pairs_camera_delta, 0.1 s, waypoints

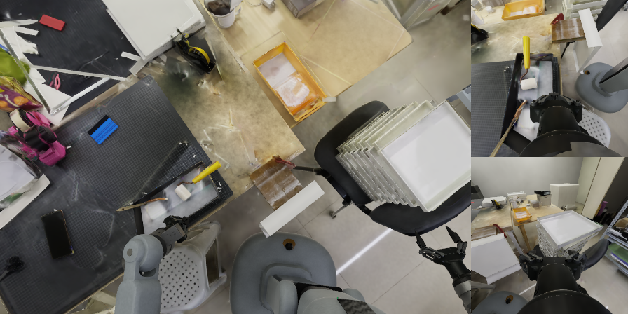R 645 236 1048, -13 -70 70, 99 -15 3, 102. L -168 216 1115, 25 -15 96, 56 83 -1, 4. Camera 1200, 0 -15 -99

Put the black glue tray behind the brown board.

L: position x=-1 y=-50 z=+5 rotation rx=+0.2 ry=+0.2 rz=-0.1 grip=-4
